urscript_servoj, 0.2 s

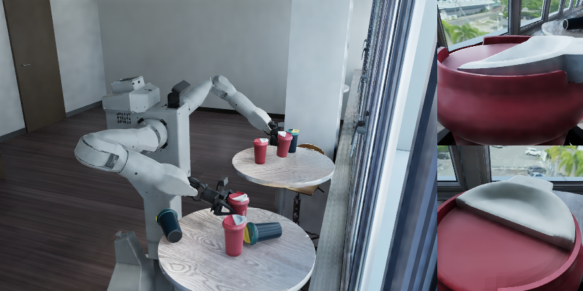R joints -22 -109 49 136 -95 18 -42, 488 -446 100, 95 -18 -27, -18 -98 2, 79. L joints -47 121 12 -89 110 -30 54, 632 345 105, 42 -90 -15, -90 -43 4, 73. Torso joints -259. Base. Head 0 32. Camera 704 -1800 871, -20 92 -34, 98 21 0
servoj([-0.3875, -1.8976, 0.8574, 2.3698, -1.6595, 0.3195, -0.7313]) # right
rq_move(31) # right
servoj([-0.8255, 2.1193, 0.2150, -1.5538, 1.9179, -0.5150, 0.9457]) # left
rq_move(48) # left
set_torso([-0.259])
set_base([0.000, 0.000, 0.0000])
set_head([0.0000, 0.5581])

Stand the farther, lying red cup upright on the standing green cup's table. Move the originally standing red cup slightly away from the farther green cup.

servoj([-0.3862, -1.8962, 0.8576, 2.3698, -1.6577, 0.3204, -0.7313]) # right
rq_move(92) # right
servoj([-0.8750, 2.0193, 0.2238, -1.5402, 1.9520, -0.6454, 1.0349]) # left
rq_move(91) # left
set_base([0.000, 0.000, 0.0003])
